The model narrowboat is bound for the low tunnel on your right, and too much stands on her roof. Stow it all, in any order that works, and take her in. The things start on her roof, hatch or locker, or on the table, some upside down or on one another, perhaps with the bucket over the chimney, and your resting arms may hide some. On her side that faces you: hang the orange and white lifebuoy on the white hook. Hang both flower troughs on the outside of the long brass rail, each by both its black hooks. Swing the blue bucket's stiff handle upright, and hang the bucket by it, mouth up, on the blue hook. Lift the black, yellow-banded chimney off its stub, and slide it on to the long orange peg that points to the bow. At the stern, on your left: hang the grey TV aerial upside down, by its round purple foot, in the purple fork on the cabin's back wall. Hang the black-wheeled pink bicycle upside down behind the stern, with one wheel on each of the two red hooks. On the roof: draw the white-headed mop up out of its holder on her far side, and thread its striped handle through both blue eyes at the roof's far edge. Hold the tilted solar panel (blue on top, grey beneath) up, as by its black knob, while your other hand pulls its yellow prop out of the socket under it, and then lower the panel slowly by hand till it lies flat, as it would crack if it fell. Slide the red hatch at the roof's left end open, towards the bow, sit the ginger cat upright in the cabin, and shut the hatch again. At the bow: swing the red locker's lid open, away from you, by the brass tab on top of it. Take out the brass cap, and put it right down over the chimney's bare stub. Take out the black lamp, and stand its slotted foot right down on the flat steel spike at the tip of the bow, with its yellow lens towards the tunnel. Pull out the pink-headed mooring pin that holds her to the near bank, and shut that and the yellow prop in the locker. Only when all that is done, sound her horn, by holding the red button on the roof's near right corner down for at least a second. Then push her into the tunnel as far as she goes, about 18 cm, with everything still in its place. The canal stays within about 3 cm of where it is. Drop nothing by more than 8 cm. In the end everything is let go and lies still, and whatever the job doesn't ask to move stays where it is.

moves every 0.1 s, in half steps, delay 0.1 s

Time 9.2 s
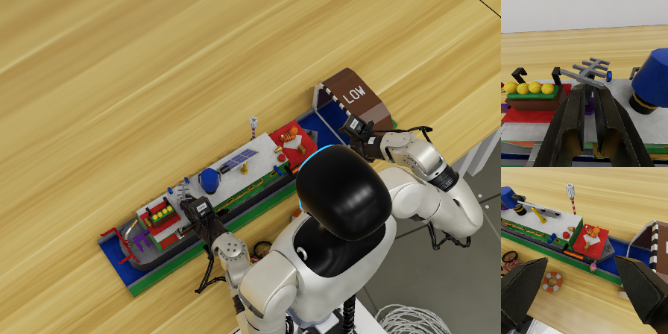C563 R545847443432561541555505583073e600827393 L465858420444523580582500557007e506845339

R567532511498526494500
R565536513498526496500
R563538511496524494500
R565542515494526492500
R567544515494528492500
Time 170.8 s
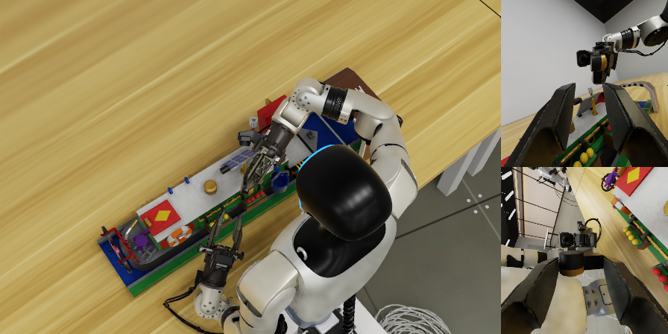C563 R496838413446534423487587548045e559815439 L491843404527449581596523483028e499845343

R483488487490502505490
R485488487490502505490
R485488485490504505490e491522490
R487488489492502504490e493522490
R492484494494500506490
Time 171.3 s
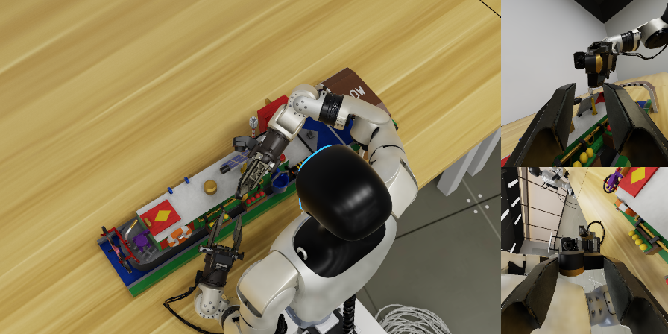C563 R494839410444529423488590543045e558817438 L491844404527449581596523482028e499845343

R496488502
R498488498
R498488496
R498488496
R498490496
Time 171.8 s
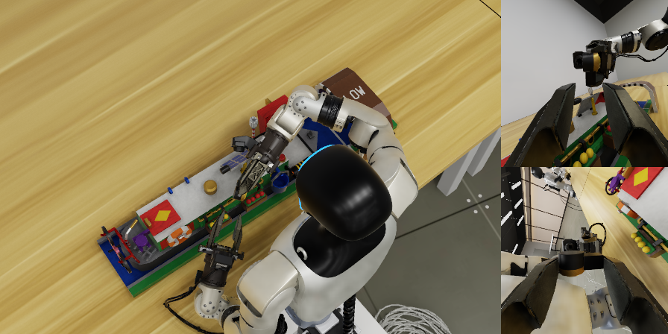C563 R493838411443529423487589543045e558819438 L491843404527449581596523482028e499845343

R500492496
R500494498
R500496498
hold
hold
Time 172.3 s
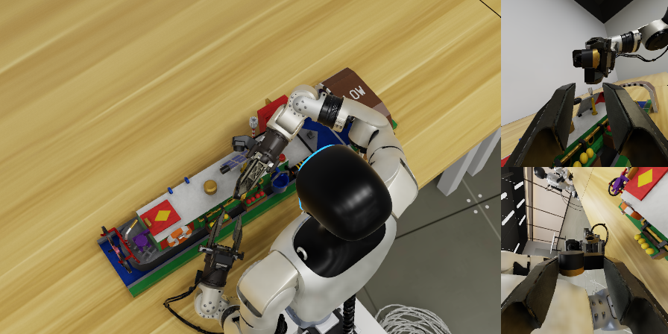C563 R493837410443528422486589542045e558819438 L491843404527449581596523482028e499845343

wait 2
L505492512
L509486524
L516482529502504502500
L515486525
L511492515
L511488519
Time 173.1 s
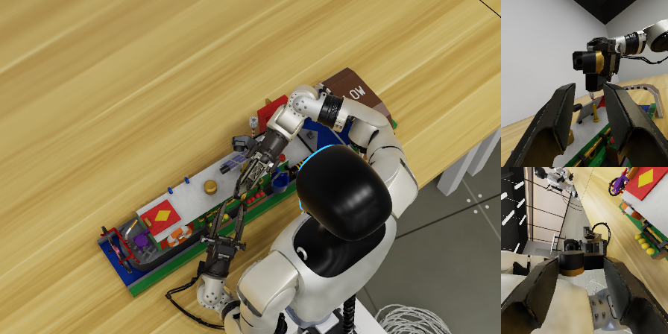C563 R493837410443528422486589542045e558819438 L492841409526447581596522483028e500845344

L512480529
L509484524
L507492512
L502498502
hold
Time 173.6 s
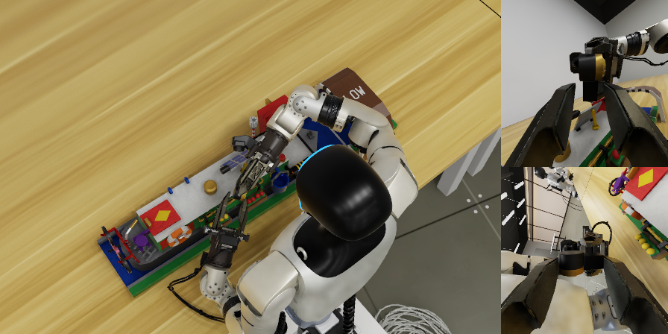C563 R493837410443528422486589542045e558819438 L494839412527448581596522483028e500845345

L502498502500502500479
L502498502500502500479
L500498500500500500491
L500498500500500500494
L500498500500500500494
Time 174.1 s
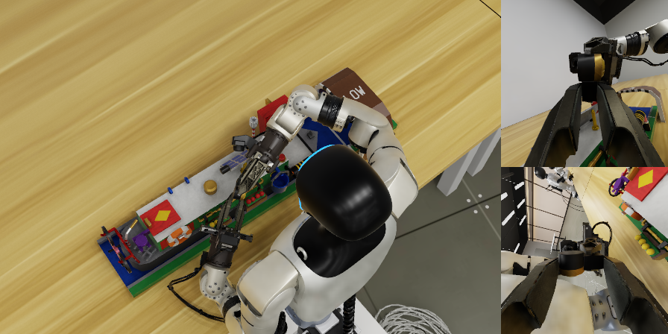C563 R493837410443527423485589542045e558819438 L494839413527448581596522482014e500845345

L500500500500500500494
hold
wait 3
R500502500500500498514
R500502500500500498513
R500500500500500500509
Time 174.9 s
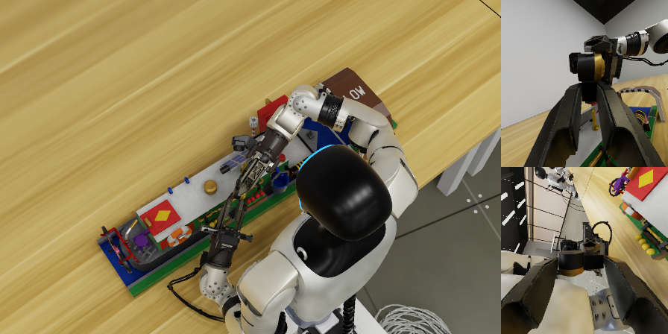C563 R493837410443527422486590542056e558818438 L494839413527448581596522482014e500845345

hold
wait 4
R515492521
R530484542
R539486552504498500480
R536490546506494500480
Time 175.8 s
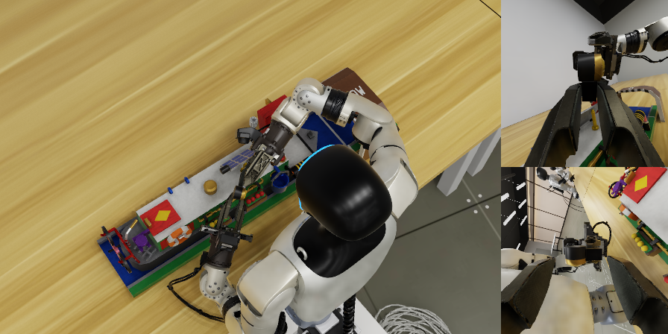C563 R497834416443527422484589542048e559815439 L494839413527448581596522482014e500845344

R524498529516484501490 L502504504492500500490
R513506517524478503500 L505510510484502499490
R507512510530474504500 L509514514480502499490
R506514508532474504500 L507514514478502497490
R506514508532472504500 L507516514478502497490
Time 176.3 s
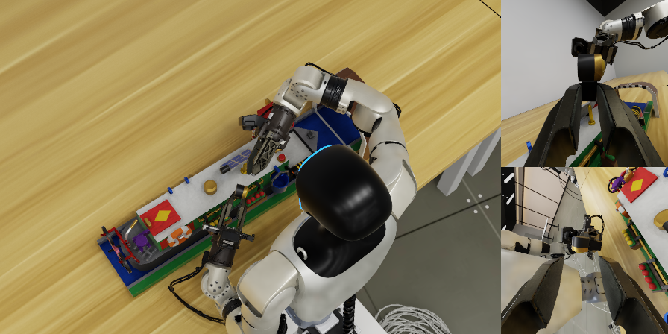C563 R500833420454538420473580553038e558808441 L495841414527456586596518479014e501845342

R506514506532470506500 L507516514478502499490
R504514506534470506500 L507514514478502499490
R502512506534470506500 L507514512478502499490
R502512506534470506500 L507514514478502497490
R502512506534470506500 L509516514478500497490
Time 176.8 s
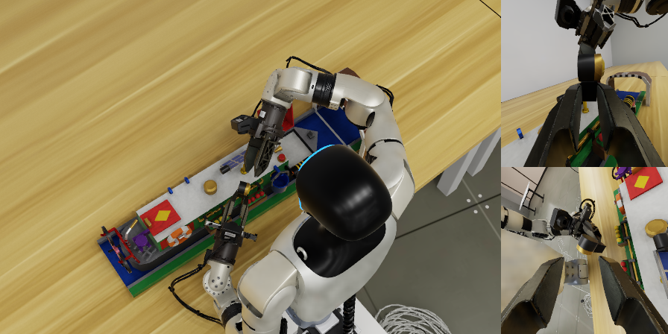C563 R500834420469554422457565562038e554803442 L496844417528469591596514475014e501844338

R502512506534470506500 L509516514478500497490
R502510506534470506500 L507514512478502497490
R502510508534470506500 L507514512478502497490
R502510508534470506500 L509514512478502497490
R500508508534470506500e490470499 L509516512478502497490
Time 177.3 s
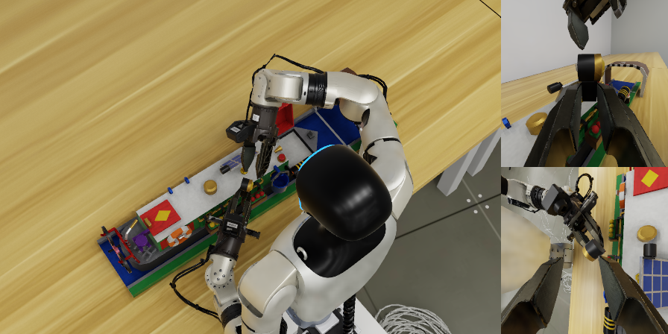C563 R501836421484572433437545563038e550798442 L498848420529486595596506472014e500843335

R500508508534472508500e492468498 L509514512478502499490
R500508508522482505500 L504510508484500499490
R502508506518484503500 L504506508486500499490
R498506508522482505500 L504508508486500499490
R498504508524482505500 L504506506488502499490
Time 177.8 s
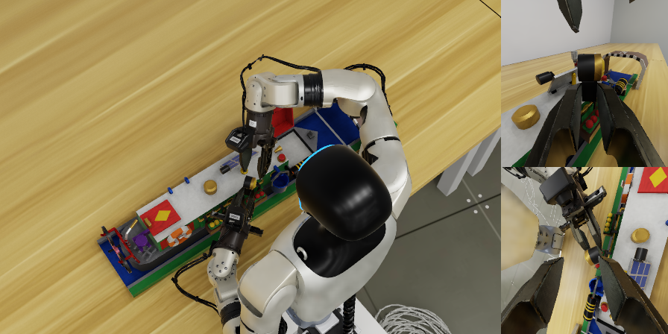C563 R501837421491582443426532559038e549794441 L499851422530498595595500470014e500843334

R499506510526478507500 L502500504494500500490
R497506510530474508500
R497506510535470510500 L498494502
R497506510537470510500e494472494 L500496500
R497506512536472508500e494470492 L500496500
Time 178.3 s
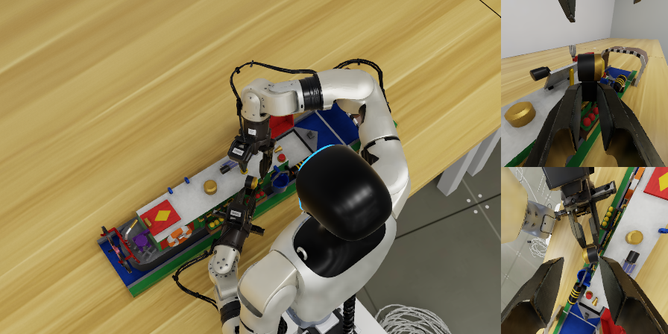C563 R501838422496591460414517547038e548791440 L500852422530502595595498470014e499843334

R499506512534472508500 L500496500
R499508512534472508500
R497506512535470510500
R495504512524482507500
R495502510512492503500
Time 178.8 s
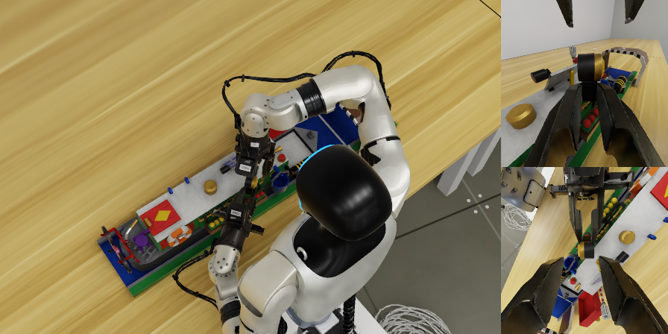C563 R502839423497599483404502527038e546786439 L500852422530502595595499470014e499843334

R495500510506500502500
R494498508
R494498508
R494498508
R494498506
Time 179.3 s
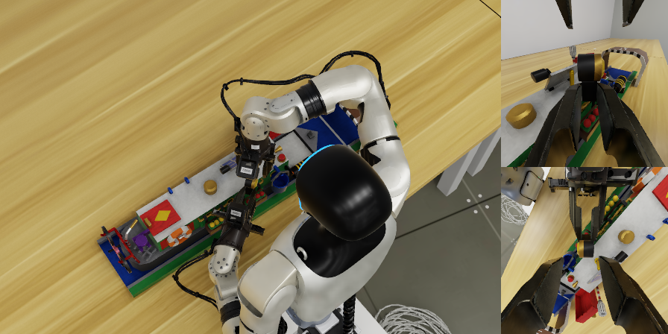C563 R502839423497599485404501526038e546785439 L500852422530502595595499470014e499843334

R496498504
hold
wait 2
R498516500
R498528498500504500500
R498534496
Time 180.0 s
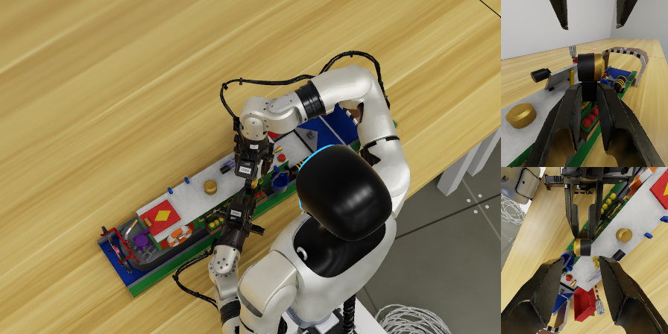C563 R501841423496599486404501527038e545786439 L500852422530502595595499470014e499843334

R500530496502504498500
R502520498
R502516498
R502516498
R502520496
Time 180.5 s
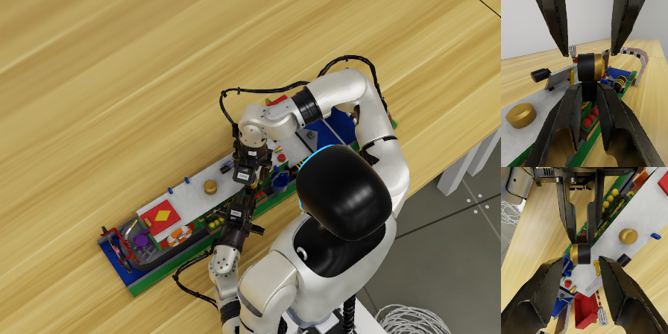C563 R500845423497599487404501529038e544788439 L500852422530502595595499470014e499843334

R502520496
R502520496
R502516498
R502510498
R502506498
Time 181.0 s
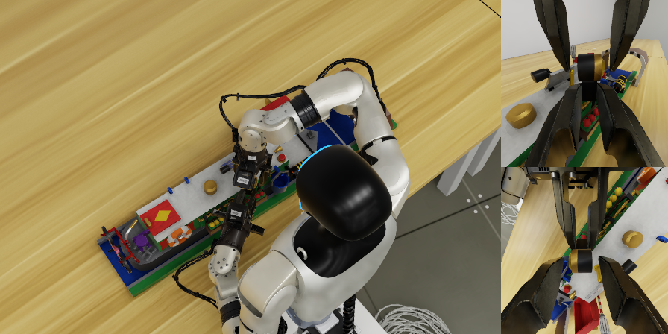C563 R500848423497599487404501529038e544790439 L500852422530502595595499470014e499843334

R502504498
R504504498
R504504498498500500476
R502504498498500500476
R502502500500500500488
R502500500500500500492
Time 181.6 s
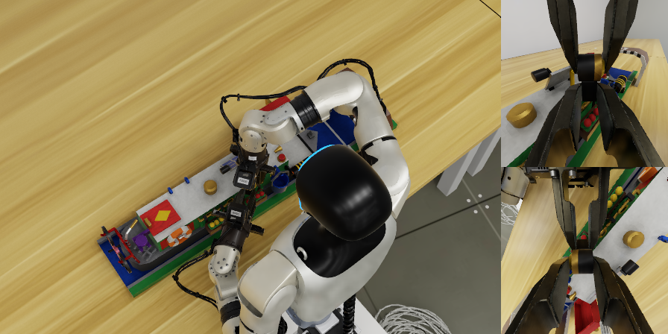C563 R500849423497599487404501529023e544790439 L500852422530502595595499470014e499843334

R502500500500500500492
R500500500500500500492
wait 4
L500500500500500500514
L500500500500500500513
L500500500500500500510
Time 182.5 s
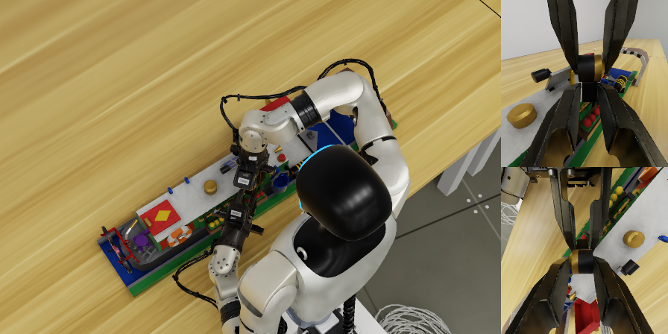C563 R501849423497599487404501529023e544790439 L500852422530501595595500470025e499842334

hold
hold
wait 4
L493502480
L488500463
R517492523504488502490 L483494451
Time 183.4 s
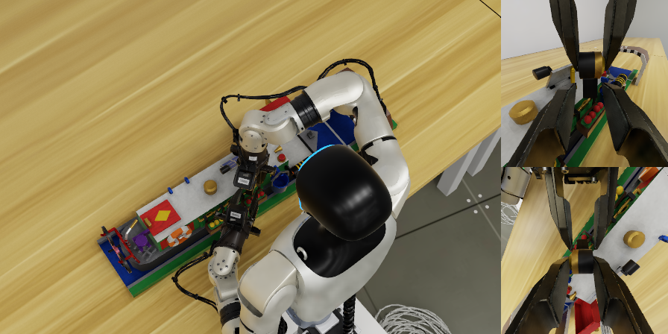C563 R500849423497599487404501529023e545790440 L499853419530504595596500470026e499842332

R534482546508474502490 L483488451
R532486542510476501490 L486488467
R534488540512472499490 L491490484
R541486548512468499490 L496492496
R532488544510474499490 L498496498
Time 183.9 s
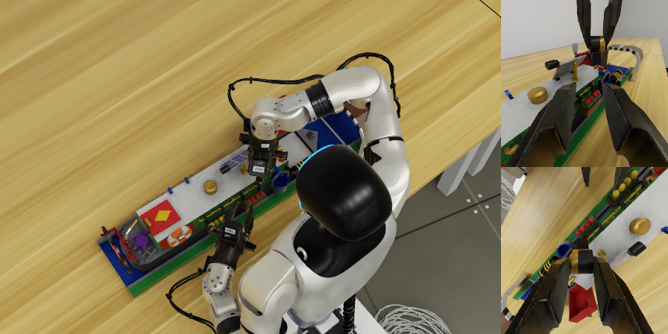C563 R507846431496600491401498515023e552788441 L497852413530502595596500470026e499839327

R534492544510472501490
R541494554512468501490
R534496544510476499490
R534500542510472499490
R541502552512468499490
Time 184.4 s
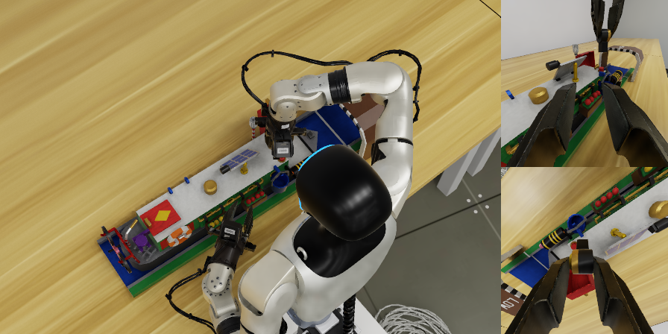C563 R515843441496600498400496491023e562786441 L497852413529502596596499471026e499839327

R534502544510478499490
R534510542508474500490
R539518550510470501490
R532516542508478500490
R532524540508478500490
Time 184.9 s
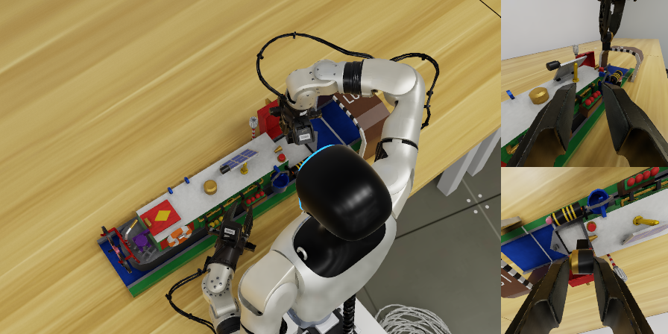C563 R523845452495600505404497471023e568788441 L497851413529502596596500471026e499839326

R534536544508476500490
R534532540508480500490
R532538538508482500490
R530546538506482500490
R530548540508482500490
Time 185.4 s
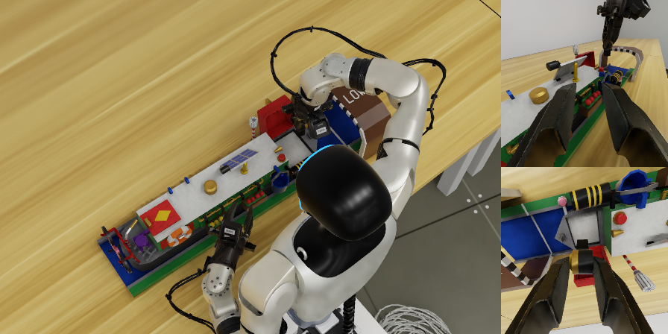C563 R529854460493599509410497456023e570791441 L497852413529502596596500471026e499839326

R517528527506488500490
R515522523506490500490
R511524519504490502490
R515526521504492500490
R513520517504494500490
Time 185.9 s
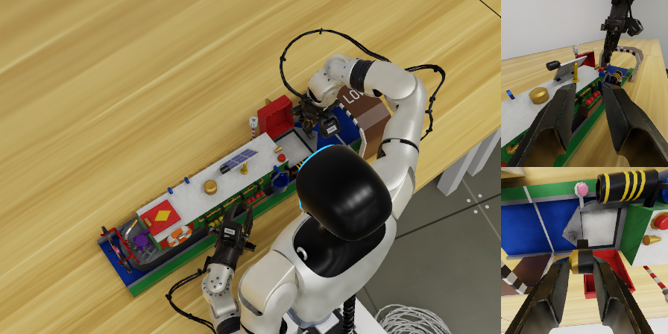C563 R532859464492599511415499448023e569794442 L497852413529502596596500471026e499839326

R511516515504494500490
R511516513
R509514512502496500490
R509514512
R509514512502496500490
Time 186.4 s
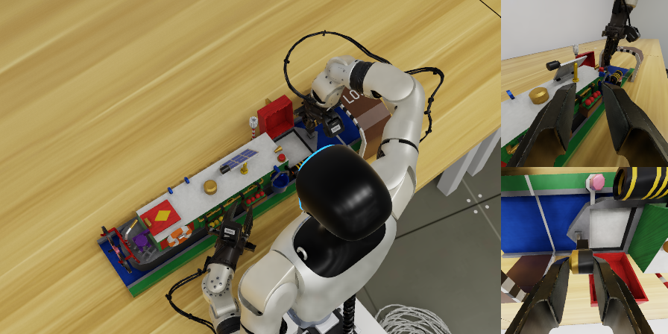C563 R534863467490599513417499444023e569796442 L497852413529502596596500471026e499839326

R509512510
R508506506
R504502504
R504502502
R504502502
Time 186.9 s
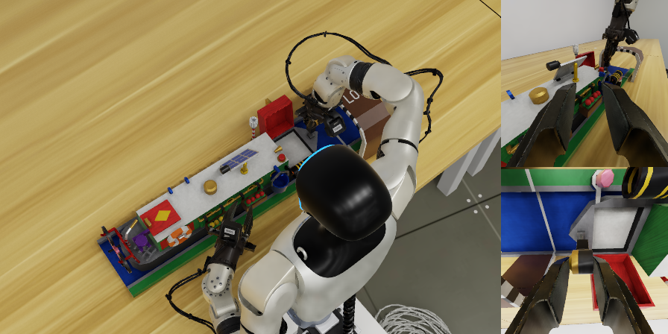C563 R534864468490599513418499442023e569796442 L497851413529502596596500471026e499839326

R504502502
R504502502
R504502502
R504502502
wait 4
R500504500502500502490
R502508500506500504490
R500508498504498504490
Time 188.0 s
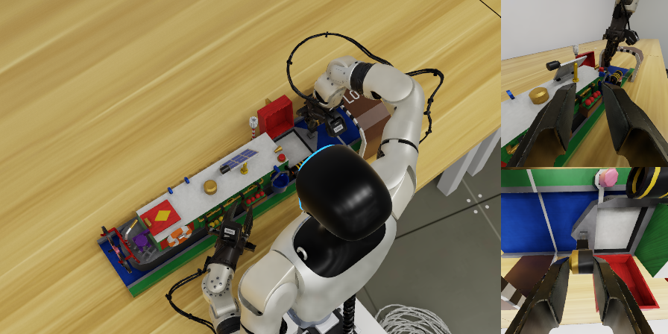C563 R536866469490598515417500444023e569797442 L497851413529502596596500471026e499839326

R494504498
R492504500
R492506498
R494510498
R500500500
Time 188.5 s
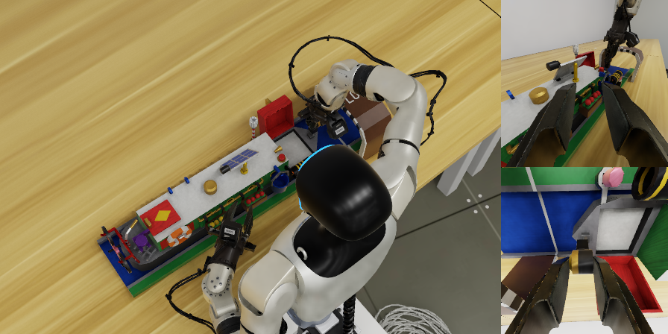C563 R536866469489598516418500443023e570797441 L497851413529502596596500471026e499839326

hold
hold
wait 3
R494496496
R492492492498498498490
R492494492
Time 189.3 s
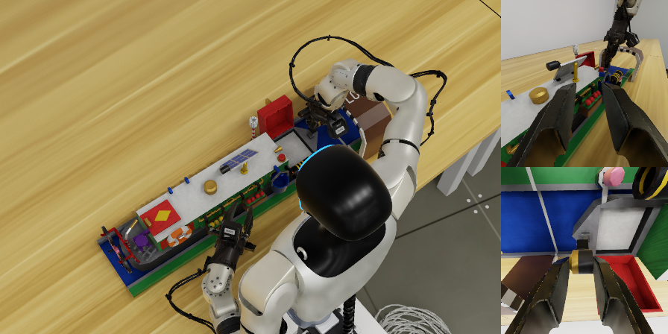C563 R536866468489598515418500442023e570797441 L497851413529502596596500471026e499839326

R492496494
R494496498
R494496498
R494496498
R496498500
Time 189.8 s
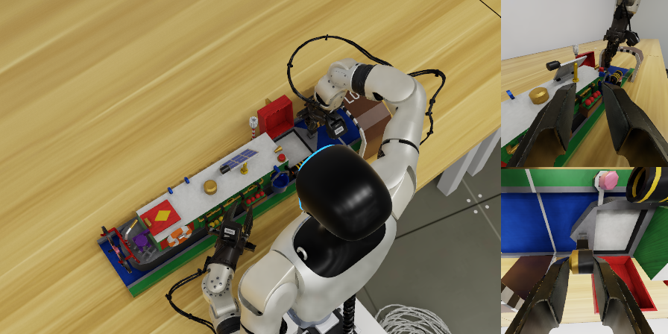C563 R535865468489598514419500442023e570797442 L497851413529502596596500471026e499839326

R496498500
hold
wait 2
R500502504
R500504504
R502506504
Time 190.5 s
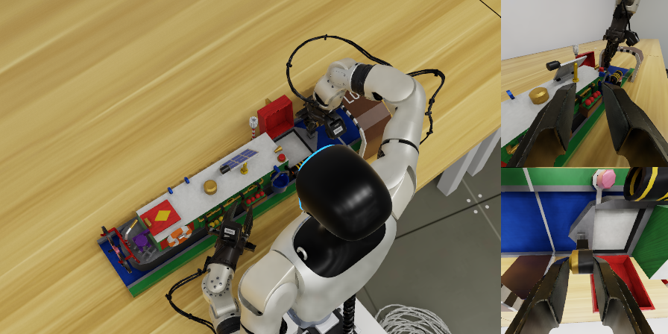C563 R534865468489598514418499442023e570797442 L497851413529502596596500471026e499839326

R502508502
R504510502
R504510502
R506514502
R504518500
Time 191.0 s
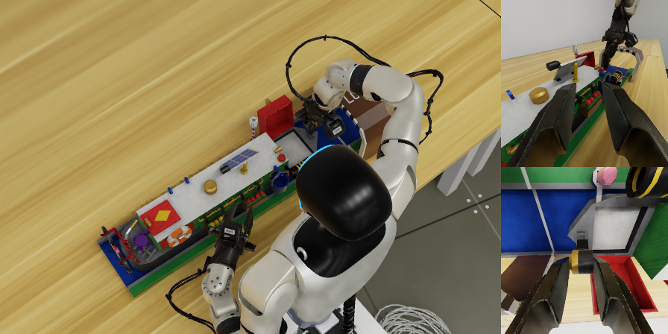C563 R534866468489598514419499442023e569797442 L497851413529502596596500471026e499839326

R500500500
R500500500500500500490
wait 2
R502498498
R504494496502502502490
R504494496
R500496498
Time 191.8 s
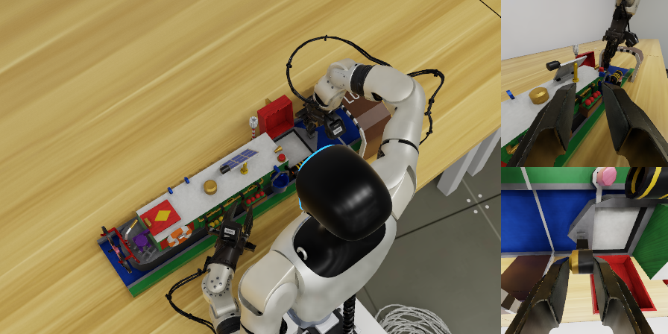C563 R534865468488598515418499443023e570797442 L497851413529502596596500471026e499839326

hold
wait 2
R502500500
R502502500
R502506500
R502508502
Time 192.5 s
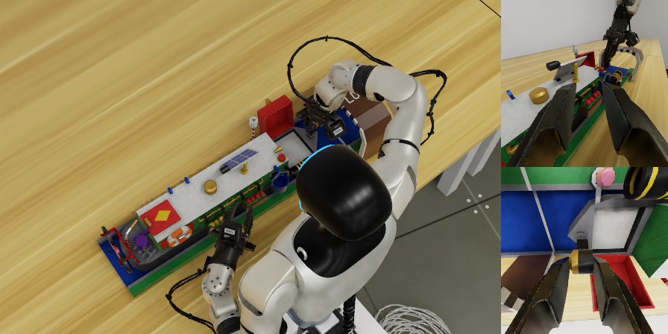C563 R534866468488598515418499443023e570797441 L497851413529502596596500471026e499839326

R502508502
R500508502
R500510502
R500514502
R500516500
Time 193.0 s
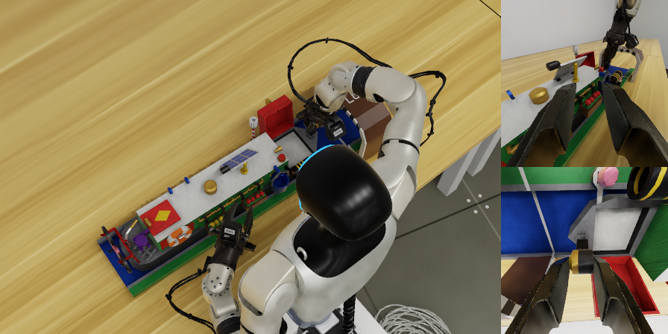C563 R535867468488598515418499443023e570797442 L497851413529502596596500471026e499839326

R500518500
R500518500
R500518500
R500512500
R500500500
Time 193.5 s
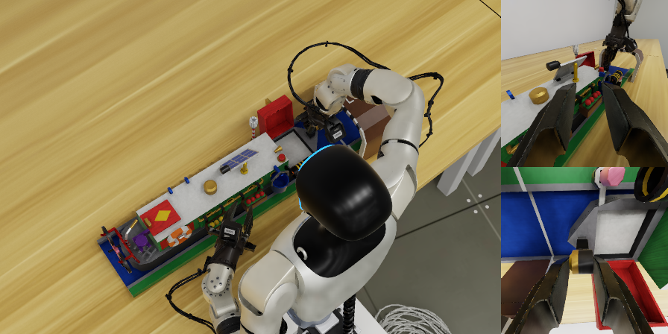C563 R535870468487598515418498443023e570799442 L497851413529502596596500471026e499839326

hold
R500500498
hold
hold
R500500500500500500514 L491476511488508509506
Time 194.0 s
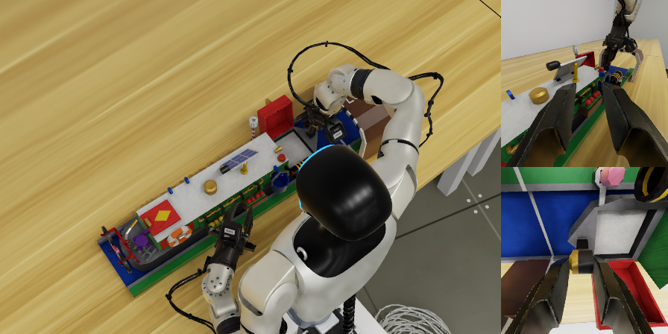C563 R535870468488598515418499443023e570799442 L497851413529502596596500471026e497839327

R500500500500500500511 L483450523477516517506
R502500500500500500507 L474452539471520520500
L468472548469520518500
R504476496498502502500 L461496550467518518500
R507454490496506502500 L458506546465518518500
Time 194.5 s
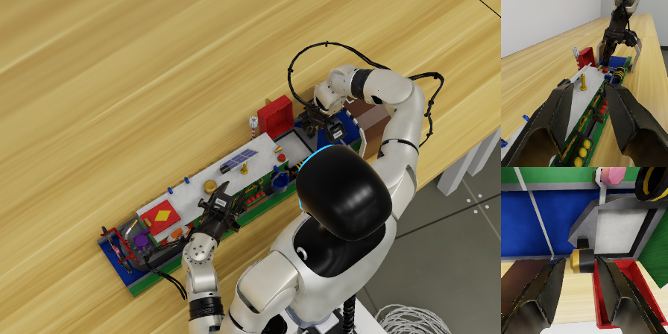C563 R535868468487598515418498443033e571798441 L491843422542524587589509455032e481834335

R505454482488514507500 L462516540463518518500
R495466474483520513500 L466516532461518518500
R491476476479526517500 L471516524463518520500
R489478479479530519500 L475514517463518520500
R489482479477534519500 L479512511465518522500
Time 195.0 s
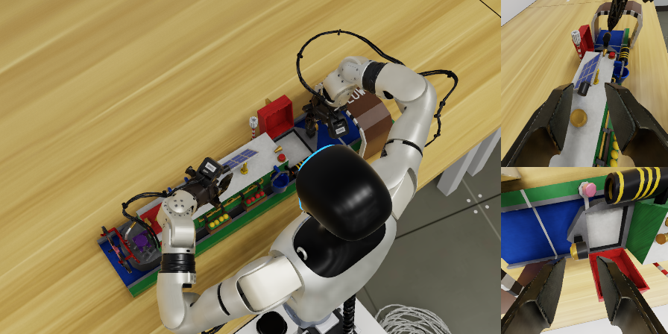C563 R535861465482598509411488456033e575794440 L487844429550549571578509439032e468827351

R489484479477536521500 L476510507467516524500
R489486477475536521500 L478508505467516526500
R487486479475536521500 L480506505469516526500
R487484479475536521500 L482506505471514524500
R489484479477536521500 L486508507471514522500
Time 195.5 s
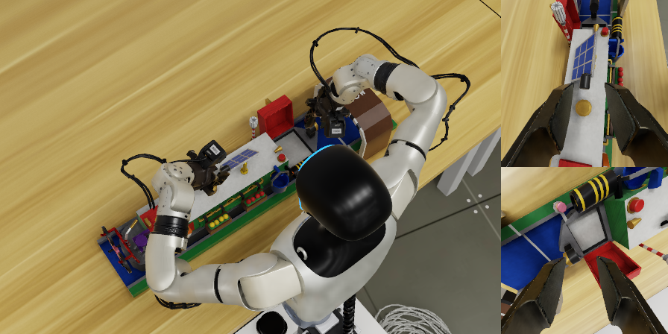C563 R534857461468595498406468488033e580793438 L486846429550575544564504423032e464816364

R489486479475536519500 L489510511477512521500
R489486479475536519500 L491514513481510519500
R489488479475536519500 L497528516489504513500
R491488478475536519500 L503534524496500508500
R489488477475536521500 L499520522502498506500
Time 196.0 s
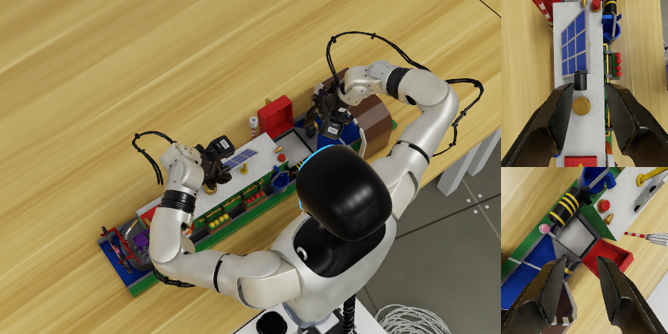C563 R533854457455589494412457517033e584792436 L488852430546585528556497417032e465812372

R489488479475536521500 L493502516504498506500
R487488479475536521500 L489490513504496504500
R487488479475536521500 L489488513504496504500
R489490479475536519500 L489488513504496504500
R489492479475536519500 L491488513504496502500
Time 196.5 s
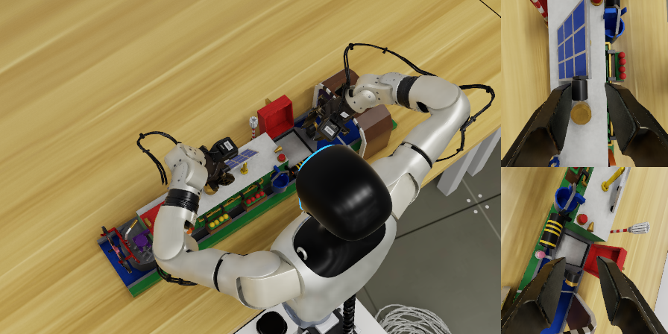C563 R530851453439579494430449550033e589790432 L488855431545585527556497417032e466814374

R487492479475536519495 L491488513
R487492477475536519495 L494490508
R487494477475536519500 L496492506
R487496477475536519500 L498496504
R485496479475536519500
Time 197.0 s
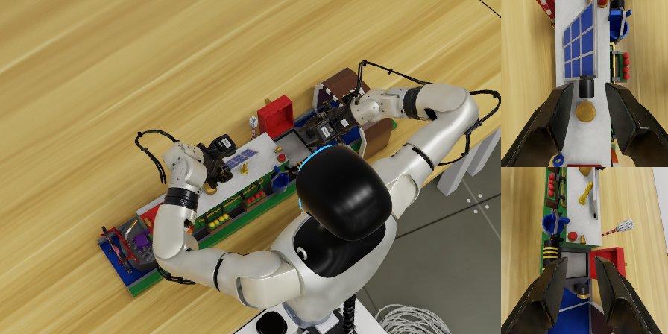C563 R527849448427568500455451575029e591789430 L487854432544585529557499418032e466813374

R485496477475536519500
R485498477475536517500
R485500477473536517500
R483502477473536517500
R483504475473536517500
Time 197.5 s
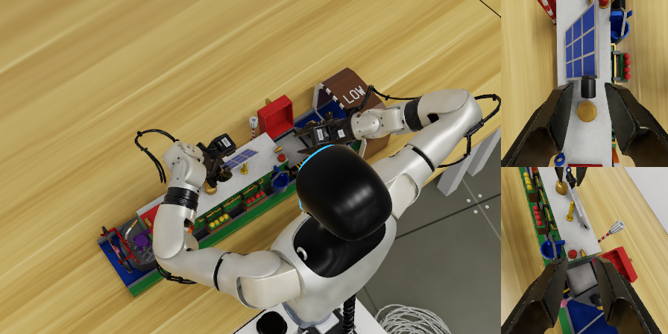C563 R523848444419557510484462591029e592790429 L487854432544585529557499418032e466813374

R481506473475536519500
R479508473475536517500
R475510473475536517500
R475510473473536517500e491548513
R469516474473536517500e485562515
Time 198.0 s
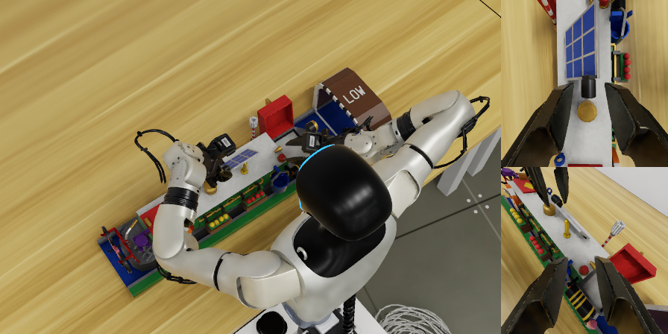C563 R518850439416549523514479597029e589797432 L487854432544585529557499418032e466813374

R457510480477536521500
R441514483481534521500
R445528487483532515500
R464524496488522509500
R472522507494514504500
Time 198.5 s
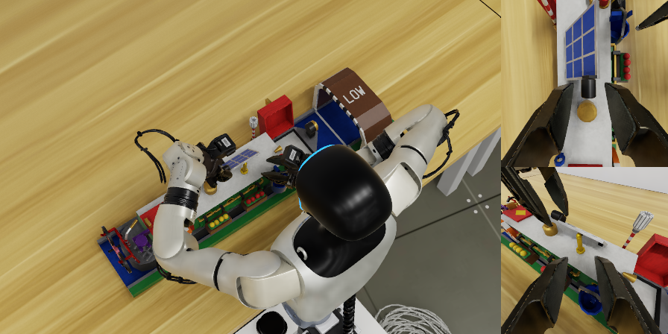C563 R506854434416542534536497593029e582812435 L487854432544585529557499418032e466813374

R473520511496510502500
R466518508496508504500
R480510507498504502500
R484508507
R484506505
